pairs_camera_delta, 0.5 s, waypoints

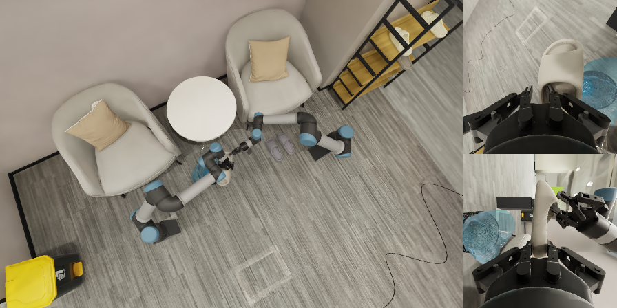R -7 6 1942, -84 53 -11, -1 -22 -98, 27. L -16 115 1861, 33 57 75, -91 -1 41, 33. Camera 1869, 0 -25 -97

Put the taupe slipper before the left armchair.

R: grip=-27 | L: position x=+6 y=+12 z=+15 rotation rx=-0.1 ry=-0.1 rz=+0.0
